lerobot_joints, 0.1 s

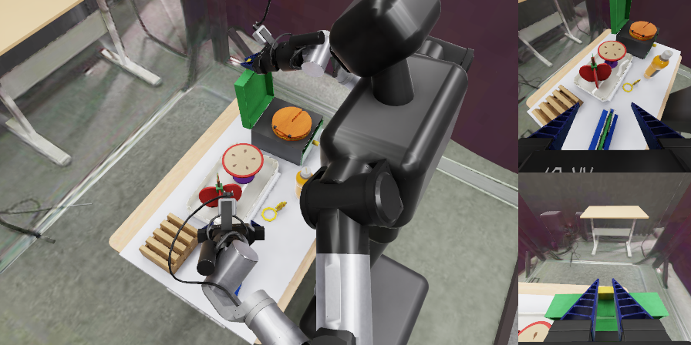R joints -15 -22 0 -123 -12 63 -76, 519 -250 304, 90 6 -42, 6 -100 0, 26. L joints 32 57 9 -131 89 45 144, 256 221 212, 44 -63 -64, -82 -57 0, 103. Camera -57 585 1182, 29 -47 -84, -85 -53 0
{"right_j1.pos": -14.5, "right_j2.pos": -22.4, "right_j3.pos": -0.1, "right_j4.pos": -123.3, "right_j5.pos": -12.5, "right_j6.pos": 63.3, "right_j7.pos": -76.0, "right_grip.pos": 25, "left_j1.pos": 31.6, "left_j2.pos": 57.3, "left_j3.pos": 9.1, "left_j4.pos": -130.8, "left_j5.pos": 89.1, "left_j6.pos": 44.9, "left_j7.pos": 143.5, "left_grip.pos": 100}

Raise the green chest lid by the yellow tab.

{"right_j1.pos": -15.9, "right_j2.pos": -22.2, "right_j3.pos": 0.2, "right_j4.pos": -121.9, "right_j5.pos": -12.2, "right_j6.pos": 63.4, "right_j7.pos": -75.9, "right_grip.pos": 22, "left_j1.pos": 31.6, "left_j2.pos": 57.3, "left_j3.pos": 9.1, "left_j4.pos": -130.8, "left_j5.pos": 89.1, "left_j6.pos": 44.9, "left_j7.pos": 143.5, "left_grip.pos": 100}
